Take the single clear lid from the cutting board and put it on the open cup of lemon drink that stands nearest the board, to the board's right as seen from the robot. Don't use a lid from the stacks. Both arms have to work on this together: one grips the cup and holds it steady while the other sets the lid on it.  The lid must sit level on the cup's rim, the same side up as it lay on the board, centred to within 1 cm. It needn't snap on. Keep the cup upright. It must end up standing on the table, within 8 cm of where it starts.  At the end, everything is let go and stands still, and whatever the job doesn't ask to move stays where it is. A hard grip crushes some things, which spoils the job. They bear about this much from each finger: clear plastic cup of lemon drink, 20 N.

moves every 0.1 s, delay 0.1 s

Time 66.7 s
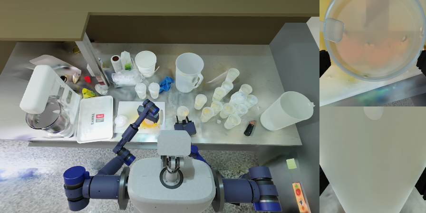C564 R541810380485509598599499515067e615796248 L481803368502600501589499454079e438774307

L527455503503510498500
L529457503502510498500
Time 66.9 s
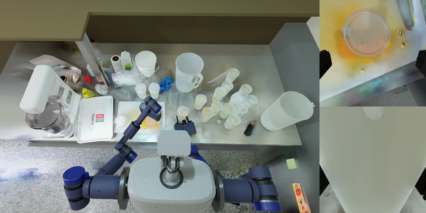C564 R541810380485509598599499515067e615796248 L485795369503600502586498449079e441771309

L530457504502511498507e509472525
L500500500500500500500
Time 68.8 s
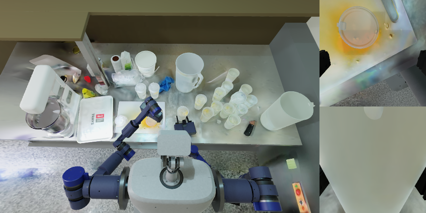C564 R541810380485509598599499515067e615796248 L485791364504600502585498447081e435771312

L491510494499497501500e483506499
L491508496
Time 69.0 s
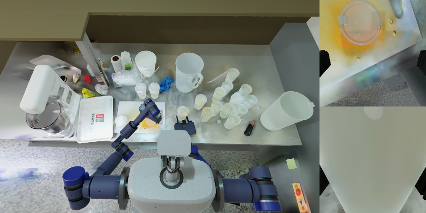C564 R541810380485509598599499515067e615796248 L483792363503600502586498449081e433772312

L493509495500498500500
L493511495500497500500
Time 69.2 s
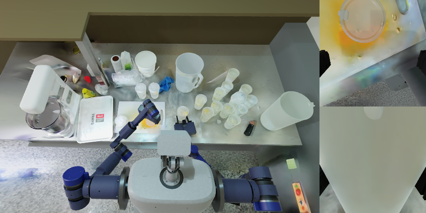C564 R541810380485509598599499515067e615796248 L482794362503600502587498450081e431773311

L492512496499497501500
L493512496499497501500e486504499
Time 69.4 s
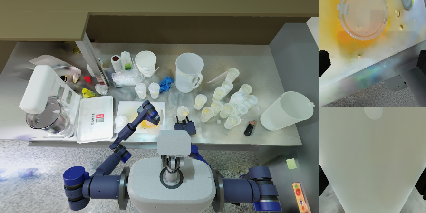C564 R541810380485509598599499515067e615796248 L480797360502600501588498452081e429775310

L493512496499497500500e483504500
L493510497
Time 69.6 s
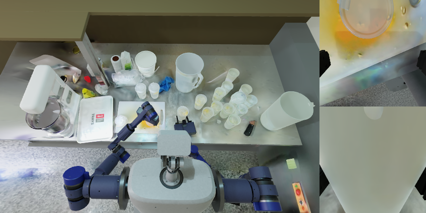C564 R541810380485509598599499515067e615796248 L479799360502600501589499454081e427775309

L495510498500498501500
L498511500500497501500
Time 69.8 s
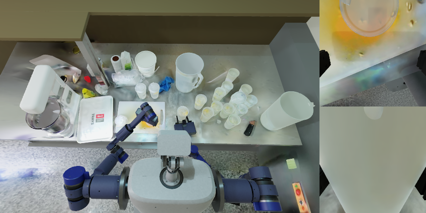C564 R541810380485509598599499515067e615796248 L477801359502600500589499455081e425776309

L499511500
L498510500499498500500e490500501
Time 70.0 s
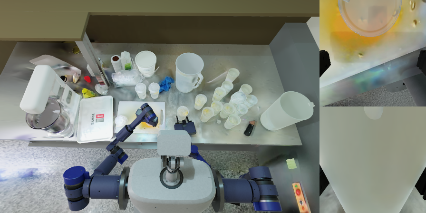C564 R541810380485509598599499515067e615796248 L477803359502600501590499457081e424777308

L498509500e489499503
L498508501500499501500
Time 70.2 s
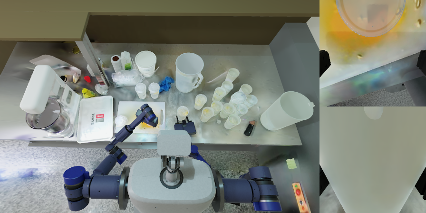C564 R541810380485509598599499515067e615796248 L477806359501600500591499458081e423777308

L499507501
L499506500500498500500
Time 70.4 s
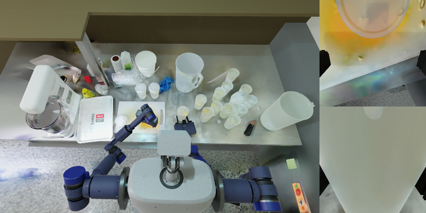C564 R541810380485509598599499515067e615796248 L477807359501600500591499458081e422777308

L498506500
L499505500e493499503
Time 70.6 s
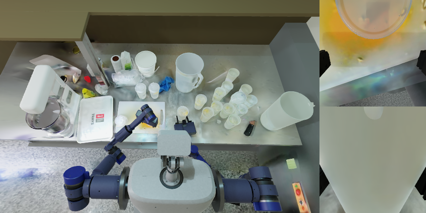C564 R541810380485509598599499515067e615796248 L476808359501600500592499460081e421777308

L501502502e493496506
L501501504
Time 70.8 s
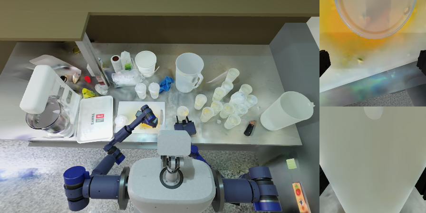C564 R541810380485509598599499515067e615796248 L476809359501600500592499460081e420777308

L501500504
L501500503
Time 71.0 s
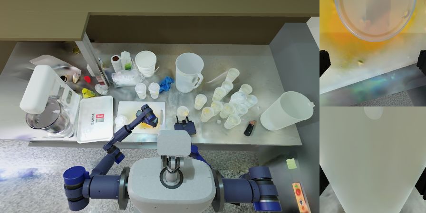C564 R541810380485509598599499515067e615796248 L476809360501600500592499460081e420777309

L502501503
L502501503
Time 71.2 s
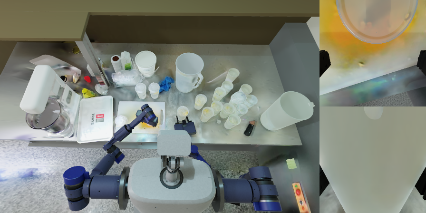C564 R541810380485509598599499515067e615796248 L476809361501600500592499461081e420776309

L501500503e496495506
L501500503e495495507
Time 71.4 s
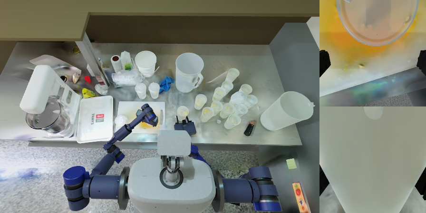C564 R541810380485509598599499515067e615796248 L477810362501600500592499460081e420776310

L500501504
L501501504
